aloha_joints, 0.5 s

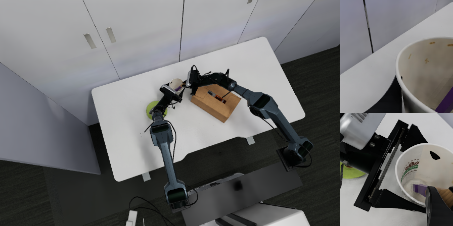R joints 26 154 -129 44 34 -66, 539 64 150, 36 63 -69, 88 -47 2, 16. L joints -6 161 -102 59 -55 -28, 566 98 84, 60 -76 -25, -79 -62 0, 77. Camera 48 321 1455, 26 -9 -96, -32 -95 0
[-0.099, 2.813, -1.774, 1.035, -0.957, -0.483, 0.77, 0.446, 2.693, -2.248, 0.772, 0.602, -1.151, 0.16]

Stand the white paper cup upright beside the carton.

[-0.099, 2.813, -1.774, 1.035, -0.957, -0.483, 0.77, 0.449, 2.693, -2.252, 0.774, 0.587, -1.137, 0.38]
